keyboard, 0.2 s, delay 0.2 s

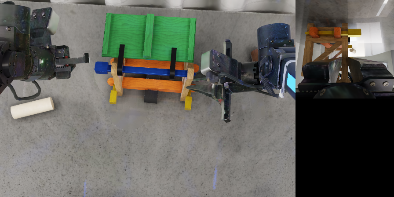R 93 739 306, -87 49 9, -10 0 -99, 14. L -154 687 326, 37 84 39, -93 36 11, 0. Camera 834, 0 94 35, 100 0 0

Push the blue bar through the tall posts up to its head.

R> a1 f2 w1 x14
